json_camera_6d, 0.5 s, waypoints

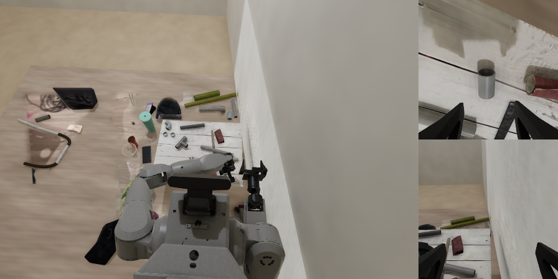R 226 118 1150, 6 -83 55, 100 7 0, 89. L 103 204 1435, -2 41 91, -95 27 -14, 49. Camera 1440, 1 -46 -89
{"right": {"position": [0.226, 0.118, 1.150], "rotation": [0.036, -0.549, -0.835, 0.998, 0.066, -0.001], "gripper": 0.089}, "left": {"position": [0.103, 0.204, 1.435], "rotation": [0.304, 0.869, -0.390, -0.953, 0.269, -0.141], "gripper": 0.049}}

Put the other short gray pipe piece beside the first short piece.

{"right": {"position": [0.223, 0.118, 1.150], "rotation": [0.034, -0.546, -0.837, 0.998, 0.060, 0.002], "gripper": 0.089}, "left": {"position": [0.103, 0.222, 1.482], "rotation": [0.303, 0.870, -0.389, -0.953, 0.273, -0.134], "gripper": 0.050}}
